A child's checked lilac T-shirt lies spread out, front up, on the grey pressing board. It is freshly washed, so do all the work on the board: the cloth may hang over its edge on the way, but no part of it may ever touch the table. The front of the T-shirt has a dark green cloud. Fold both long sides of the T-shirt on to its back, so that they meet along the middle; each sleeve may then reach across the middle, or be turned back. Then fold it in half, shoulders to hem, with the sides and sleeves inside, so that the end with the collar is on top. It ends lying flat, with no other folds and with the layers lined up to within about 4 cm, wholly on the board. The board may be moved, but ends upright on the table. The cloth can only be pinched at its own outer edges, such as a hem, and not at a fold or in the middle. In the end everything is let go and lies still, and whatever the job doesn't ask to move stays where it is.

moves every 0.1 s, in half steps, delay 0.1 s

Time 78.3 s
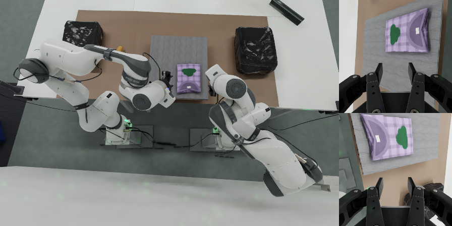C575 R557705351498586551512449585050e630684229 L502706352532573561503563423051e367654349

hold
hold
hold
hold
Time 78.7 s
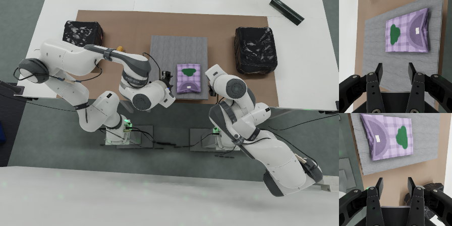C575 R557705351498586551512449585050e630684229 L502706352532573561503563423051e367654349

hold
hold
hold
hold
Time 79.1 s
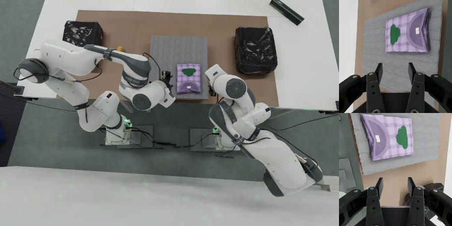C575 R557705351498586551512450586050e630684229 L502706352532573561503563423051e367654349

done
